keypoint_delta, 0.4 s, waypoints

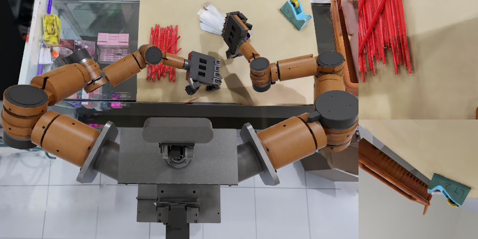R 326 1194 687, 84 50 23, 17 18 -97, 28, tips -97 -78 145, -96 -114 149, -63 -118 143, -38 -90 41, -19 -109 34. L 93 1244 434, -31 94 -14, 78 34 52, 69, tips -94 70 152, -115 138 149, -90 155 142, -36 90 43, -19 109 34. Camera 1270, 0 98 22, 100 0 0

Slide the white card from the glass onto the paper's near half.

R500500500501501496499499504t501500500i500500501m500500500r500500500l500500500 L535500507502501501505497483t500500500i501499500m500500500r500500500l500500500
